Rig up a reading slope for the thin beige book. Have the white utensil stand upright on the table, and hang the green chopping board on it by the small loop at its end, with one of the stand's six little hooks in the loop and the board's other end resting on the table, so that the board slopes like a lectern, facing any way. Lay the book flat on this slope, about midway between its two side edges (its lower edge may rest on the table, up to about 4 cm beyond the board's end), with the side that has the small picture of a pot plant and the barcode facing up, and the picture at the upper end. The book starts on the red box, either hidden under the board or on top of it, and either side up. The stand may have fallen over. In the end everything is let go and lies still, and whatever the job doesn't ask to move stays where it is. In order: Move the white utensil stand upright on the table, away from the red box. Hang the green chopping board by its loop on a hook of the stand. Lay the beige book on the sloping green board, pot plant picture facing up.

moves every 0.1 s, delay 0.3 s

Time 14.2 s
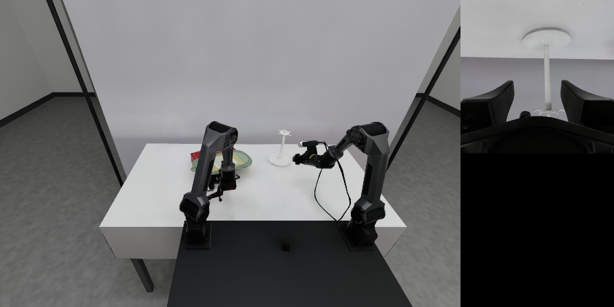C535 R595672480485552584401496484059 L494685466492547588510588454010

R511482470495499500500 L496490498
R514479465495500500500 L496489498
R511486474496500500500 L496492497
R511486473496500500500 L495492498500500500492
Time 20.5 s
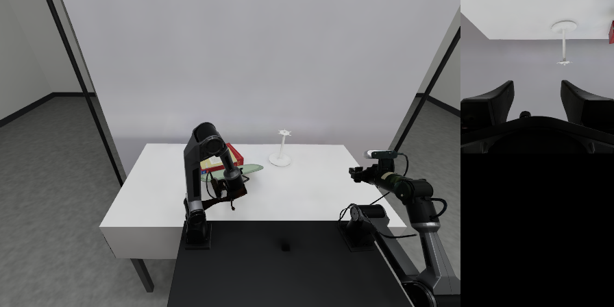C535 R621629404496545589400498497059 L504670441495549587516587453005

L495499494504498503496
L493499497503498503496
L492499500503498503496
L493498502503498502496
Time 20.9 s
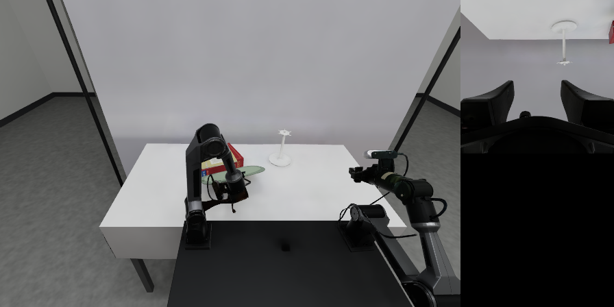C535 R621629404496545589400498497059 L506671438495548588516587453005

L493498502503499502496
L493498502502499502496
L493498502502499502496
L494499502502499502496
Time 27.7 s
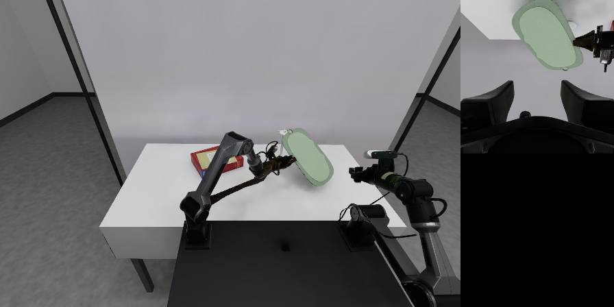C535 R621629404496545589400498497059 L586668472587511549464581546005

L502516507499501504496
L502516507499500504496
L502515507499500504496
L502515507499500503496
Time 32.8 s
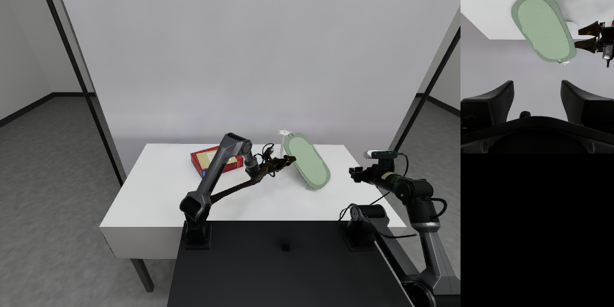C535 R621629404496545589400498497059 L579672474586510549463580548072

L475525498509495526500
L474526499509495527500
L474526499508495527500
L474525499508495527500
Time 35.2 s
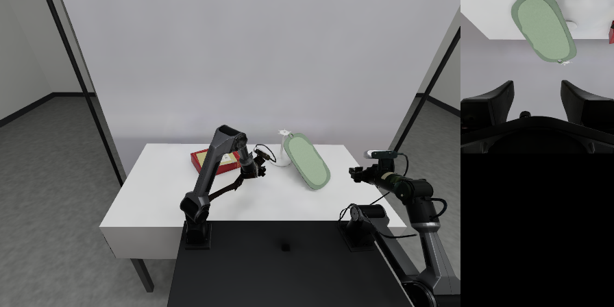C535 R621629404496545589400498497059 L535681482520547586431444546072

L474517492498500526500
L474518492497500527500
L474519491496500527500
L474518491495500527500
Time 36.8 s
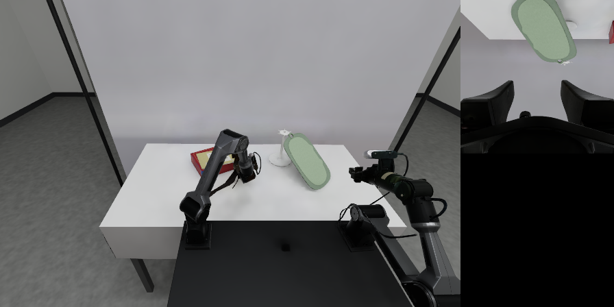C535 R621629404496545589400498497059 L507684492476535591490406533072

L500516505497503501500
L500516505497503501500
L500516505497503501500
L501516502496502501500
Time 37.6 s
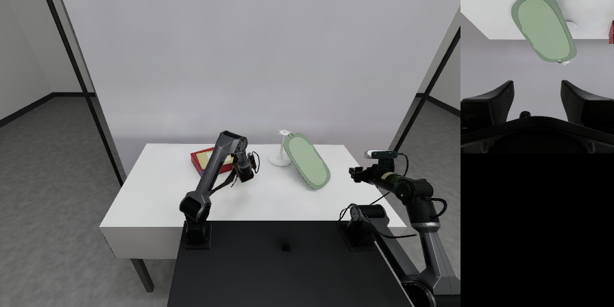C535 R621629404496545589400498497059 L506686497476532592491405531072

L502514496495502501500
L502513496495502500500
L501511496496502500500
L501508497497501500500
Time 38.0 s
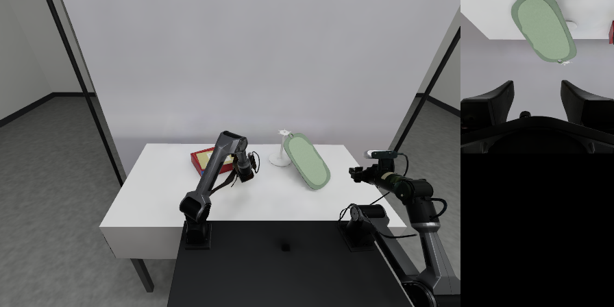C535 R621629404496545589400498497059 L506686498476532592492405531072

L500505498
L499503498
hold
hold
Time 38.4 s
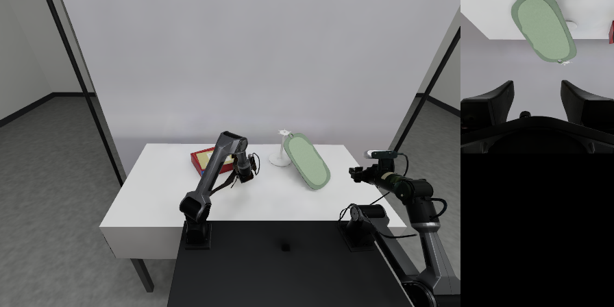C535 R621629404496545589400498497059 L507689497478535591493406534072

hold
hold
L498501504501500500460
L496502508501499500460
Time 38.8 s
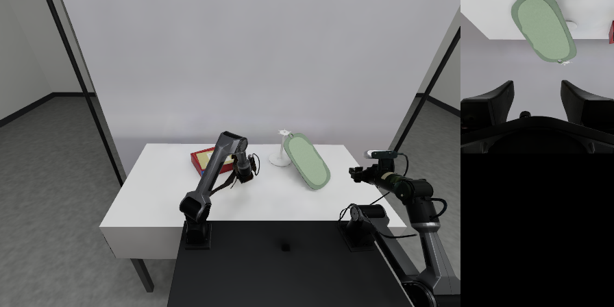C535 R621629404496545589400498497059 L507690497478535591493406535072

L497501507501500500460
L500498507501500500463
L502476507506501501476
L502458508510501502492
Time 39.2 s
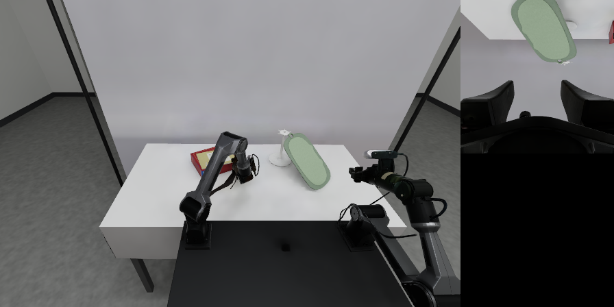C535 R621629404496545589400498497059 L506691497477536590493407535031

L501438507510501502492
L501420507511501502492
L501435506509500503492
L501459504506500503493
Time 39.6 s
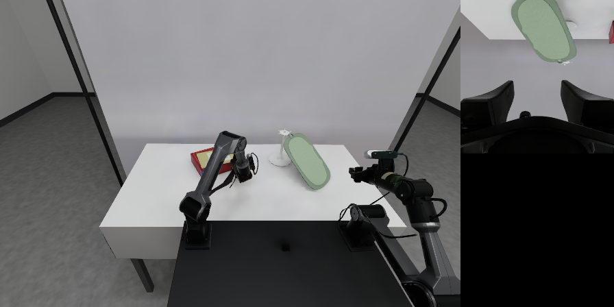C535 R621629404496545589400498497059 L505687498476534591492406533009

L501479502504500503493
L502485502504500502493
L502484502504500502493
L503484503504501502493
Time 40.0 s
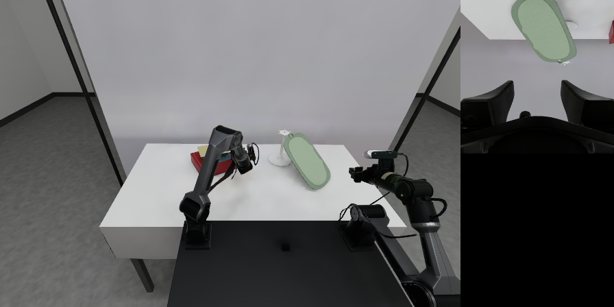C535 R621629404496545589400498497059 L505673499476529593492404528008

L502485503504501502493
L502487502504500501493
L501490502503500501493
L501494502
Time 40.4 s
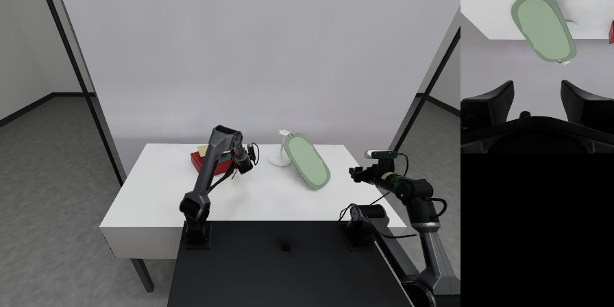C535 R621629404496545589400498497059 L505672499476529593493404528008

L501496502
L501498502
L501498501
hold
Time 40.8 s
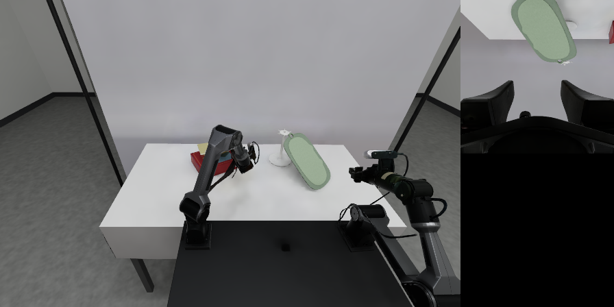C535 R621629404496545589400498497059 L505670499476526593495403526008

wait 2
L512484502501504492493
L524467502502507485493
L534456501503510479493
L539454499502511477493
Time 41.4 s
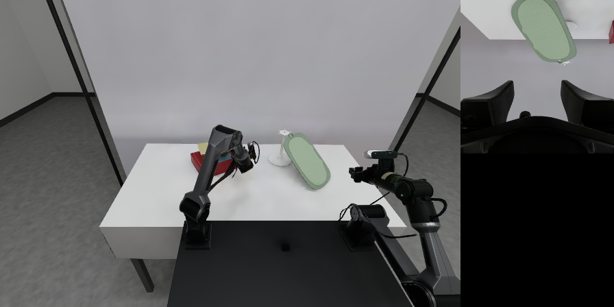C535 R621629404496545589400498497059 L505669500476526594494403525008

L539456497502512477493
L538457495502512477493
L537457493502512477493
L536457492502512477493
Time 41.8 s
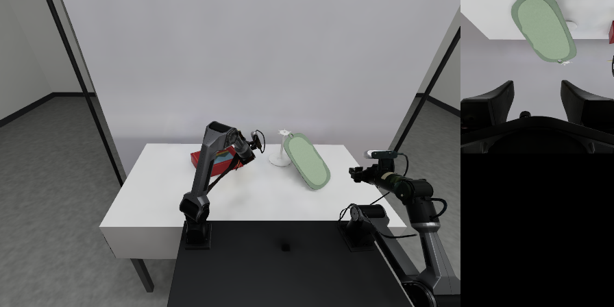C535 R621629404496545589400498497059 L516651500492524597474406521008

L535457491501511476493
L534457490501511476493
L533459489501511476493
L532460489501511476493
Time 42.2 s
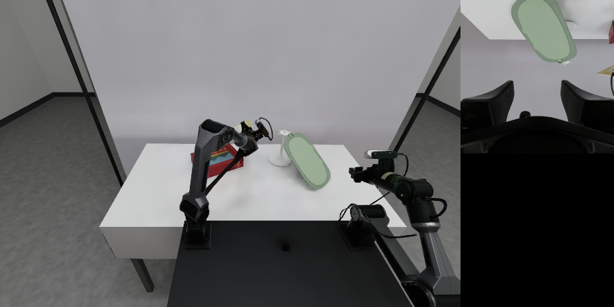C535 R621629404496545589400498497059 L526637499506520598456413520008

L532463488501511476493
L531465488500510476493
L531468488499510475493
L530470489499510475493
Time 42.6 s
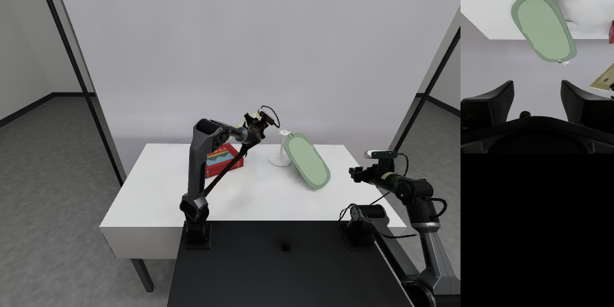C535 R621629404496545589400498497059 L535623496520512597437426523008

L529473489498510475493
L529475490497510476493
L529479490496510476493
L530482491496510475493
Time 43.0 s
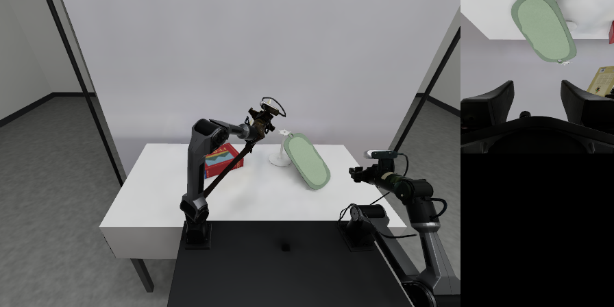C535 R621629404496545589400498497059 L544612493531504595421445527008

L530487492495510475493
L531493493494511476493
L532500495493510477493
L532504496492510477493
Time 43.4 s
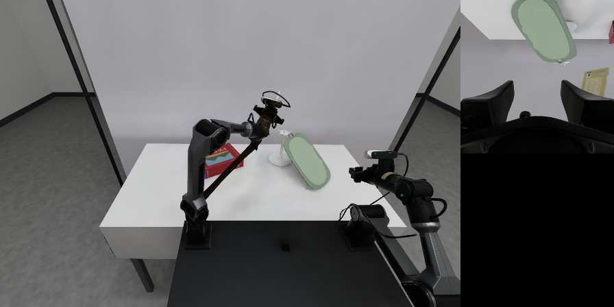C535 R621629404496545589400498497059 L554602489540495592412471537008

L533508497491510477493
L533511497490510476493
L534517498489510477493
L534521498489510477493
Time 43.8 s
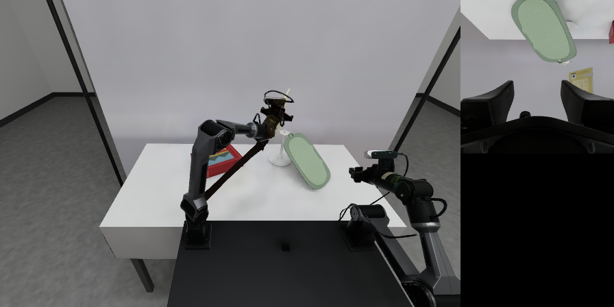C535 R621629404496545589400498497059 L563602488546491588411493546008

L534527498488510479493
L534531498487510480493
L524524498489508485493
L522526498489507487493
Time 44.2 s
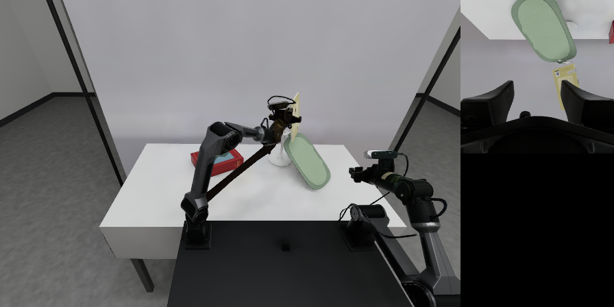C535 R621629404496545589400498497059 L574607486552488584418518554008

L522530499489507487493
L521530499489506487493
L522536498488506488493
L521539498487506489493
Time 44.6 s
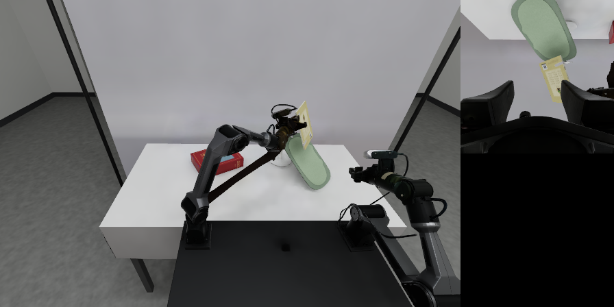C535 R621629404496545589400498497059 L582616485558490581426537557008

L521540498486506488493
L514528498489505491493
L513529498489504492493
L513533498489504492493
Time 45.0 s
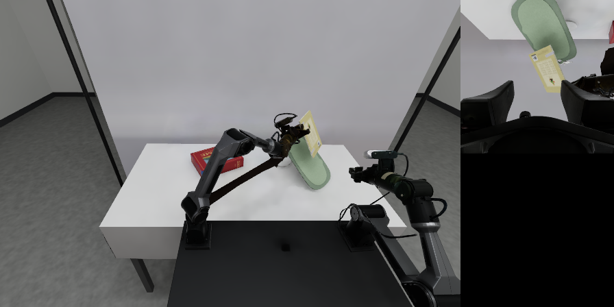C535 R621629404496545589400498497059 L589628484561493579434551556008

L515539497487504492493
L511533497489503494493
L510535497489503494493
L509537497488503494493
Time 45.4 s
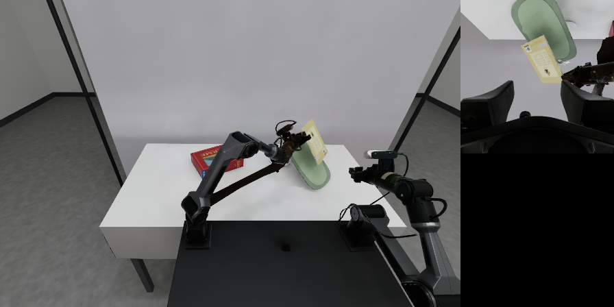C535 R621629404496545589400498497059 L594640483565498576441562552008

L509540497487502494493
L507534497489502495493
L506530497490501496493
L505525497491501496493
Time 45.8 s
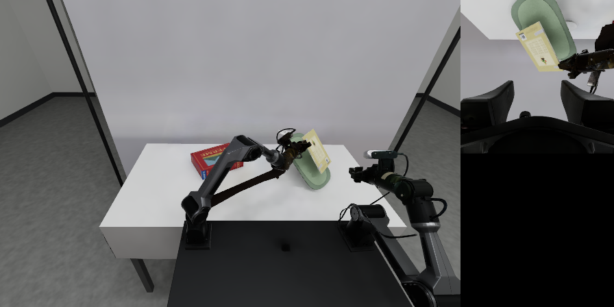C535 R621629404496545589400498497059 L596650481567503574444568547008

L504522498492501496493
L503521498492500497493
L502519499493500497493
L502516499494500497493
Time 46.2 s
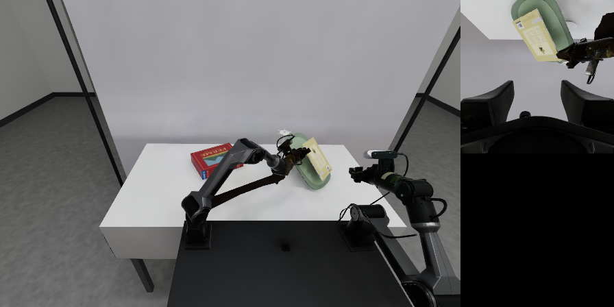C535 R621629404496545589400498497059 L598659480568508573446573542008

L502514499494500497493
L502513499494500497493
L502512499495500497493
L502513499495500498493
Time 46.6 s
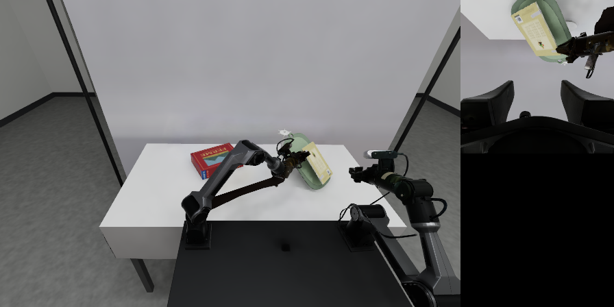C535 R621629404496545589400498497059 L598664479569510572447575540008

L501511500495500498493
L501508500496500498493
L501505500496499498493
L500505501496499498494
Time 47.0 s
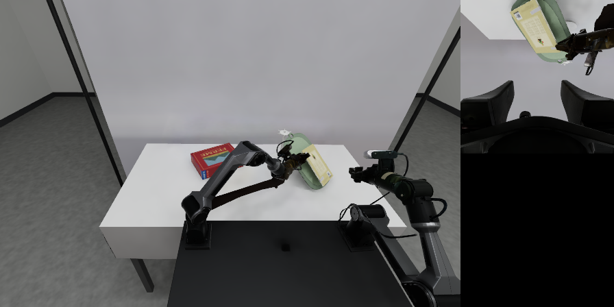C535 R621629404496545589400498497059 L599667479569512572448576538008

L500505501496499498494
L500505501496499498493
L499505501497499498493
L499505500
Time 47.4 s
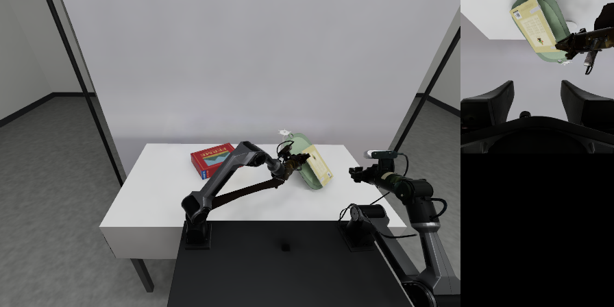C535 R621629404496545589400498497059 L599667478569512571448576538008

L499504500
hold
hold
hold
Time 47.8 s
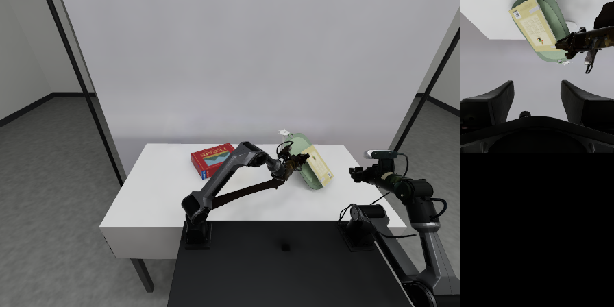C535 R621629404496545589400498497059 L599668478569512572449578536008

hold
L502505500
L502510500
L502510500501500500494
L502509500502500499494
L502505500503500498494
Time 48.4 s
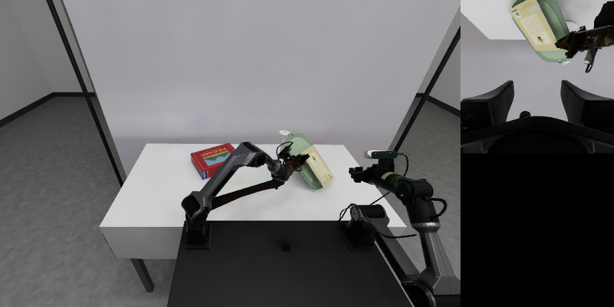C535 R621629404496545589400498497059 L599669478569513572449578535008

L503502500504499498494
L503501500503500499494
L503502499
L503503498
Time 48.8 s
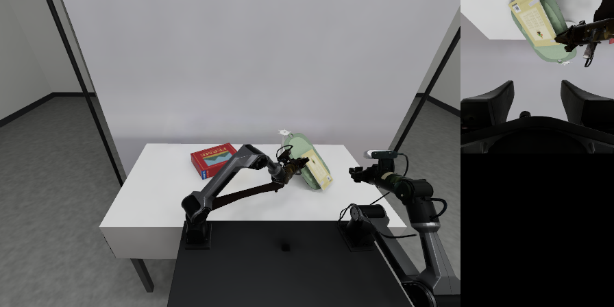C535 R621629404496545589400498497059 L600674478569513572449578535008

L502503499
L501502499
hold
hold
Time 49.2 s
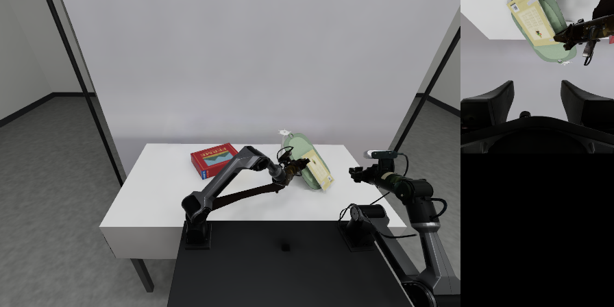C535 R621629404496545589400498497059 L601675478569511572450579536008

hold
L500501500502500500514
L500501500501500500508
hold
L500503499
L500503499
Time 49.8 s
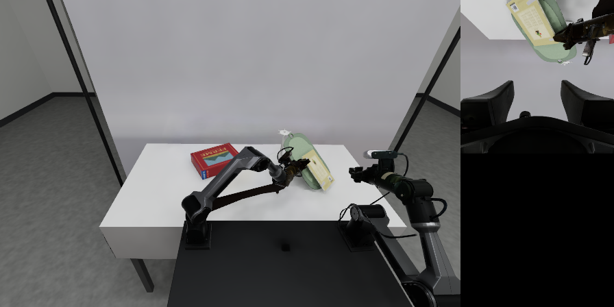C535 R621629404496545589400498497059 L601675478569510572450579537014

L500503499
L500503499
L497506503498498503500
L494508507496496505500
L493509508495495506500
L493509509494494506500
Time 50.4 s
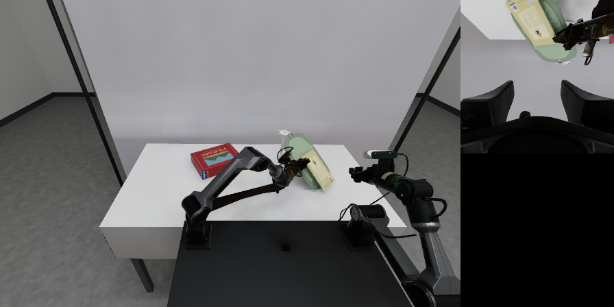C535 R621629404496545589400498497059 L601674478569509572450579537016

L485498508496496504500
L479487507498499503500
L472478500
L468473495
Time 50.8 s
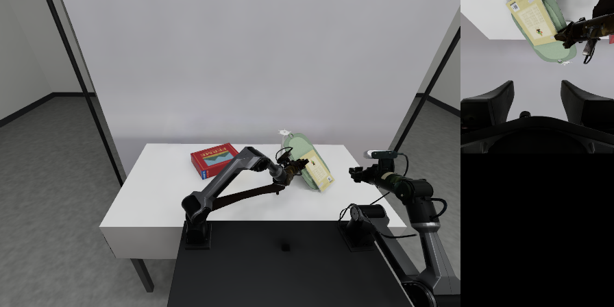C535 R621629404496545589400498497059 L599678480564516575444577531016

L467468486
L467466478
L468461474
L470456472
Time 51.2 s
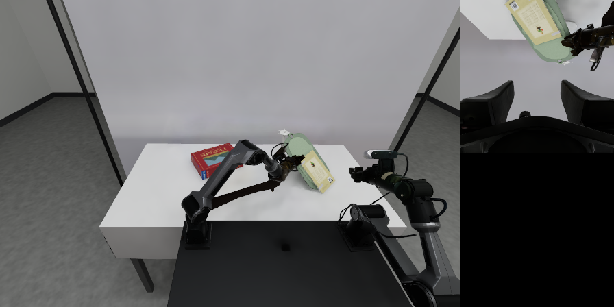C535 R621629404496545589400498497059 L591670479563518575443577530016

L480470481
L489488490
L494505496498499502500
L496511497497500503500
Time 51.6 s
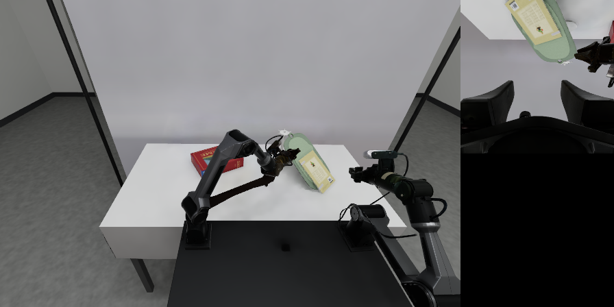C535 R621629404496545589400498497059 L581653471564514576445577532016

L497510497497500503500
L497509498497500503500
L497507498498500502500
L498505498
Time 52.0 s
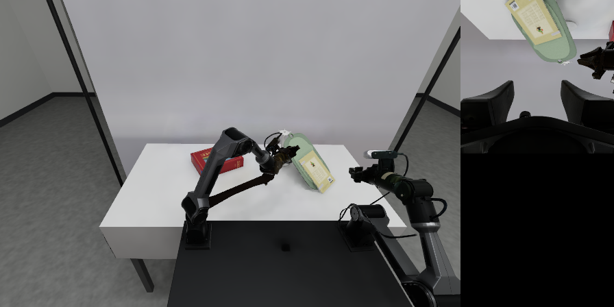C535 R621629404496545589400498497059 L580652471563514576445577531016

L499502499
hold
hold
hold
